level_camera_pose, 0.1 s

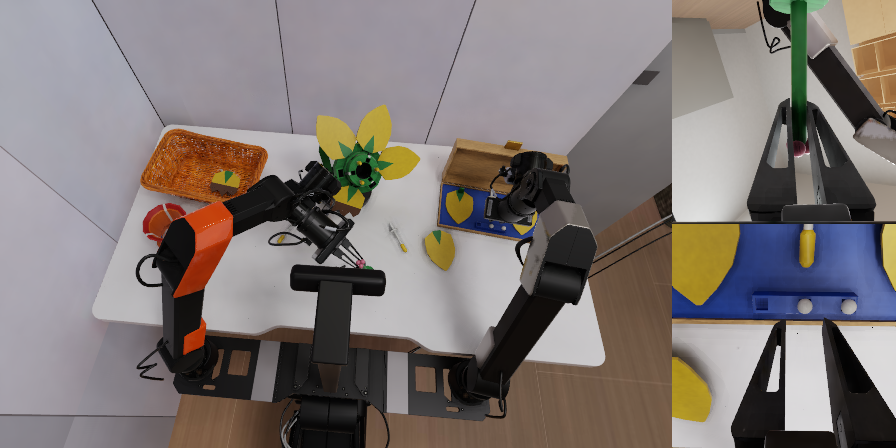R 417 827 446, 5 97 23, 98 0 -20, 21. L 59 712 280, 75 44 -50, 63 -25 73, 9. Camera 889, 1 89 46, 100 -1 0
R604707361505597523598500480021 L515678320575544450563475573009

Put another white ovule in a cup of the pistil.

R605707361505597523598500480022 L515678320575544450563475573000
